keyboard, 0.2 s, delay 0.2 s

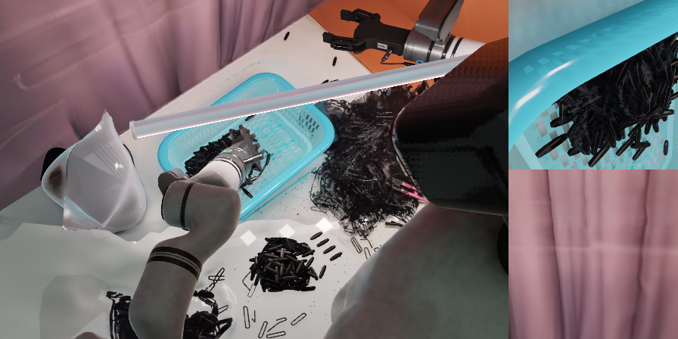R 161 642 611, -81 26 53, 55 2 83, 62. L -4 733 410, 20 71 67, -40 -57 72, 13. Camera 789, 0 90 43, 100 0 0

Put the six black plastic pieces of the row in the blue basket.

L> d23 r23 s30 k3 l3 x1
